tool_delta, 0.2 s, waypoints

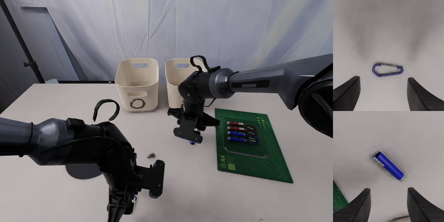R 90 427 377, 10 96 27, -93 0 36, 40. L -96 447 157, -1 100 -1, -9 -1 -100, 55. Camera 493, 0 68 74, 100 0 0

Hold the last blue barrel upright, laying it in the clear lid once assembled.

R499510498500496490501 L500500500500500500501
